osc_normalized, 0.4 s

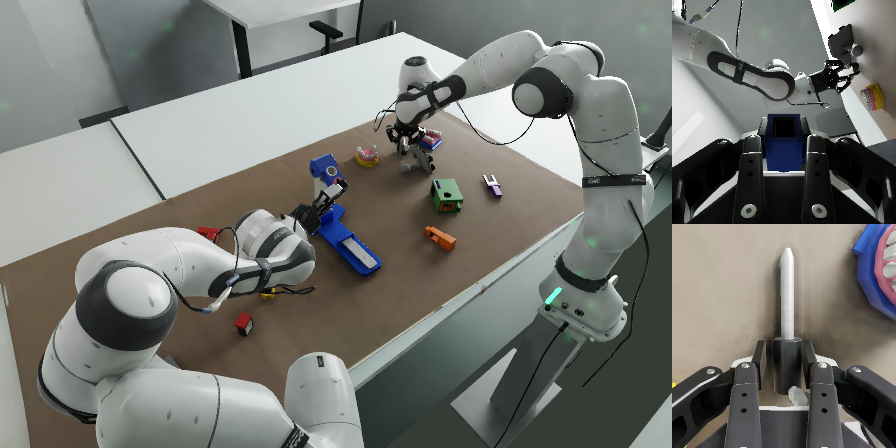R 687 -416 17, 12 -11 -99, -69 -72 0, 33. L 470 31 194, 22 -97 11, 44 0 -90, 32. Camera -175 522 868, 57 -42 -70, -59 -81 0

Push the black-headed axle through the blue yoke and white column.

[-0.005, -0.002, 0.001, 0.006, -0.003, -0.001, 0.99, 0.001, 0.001, -0.003, 0.000, 0.000, 0.000, 1.00]
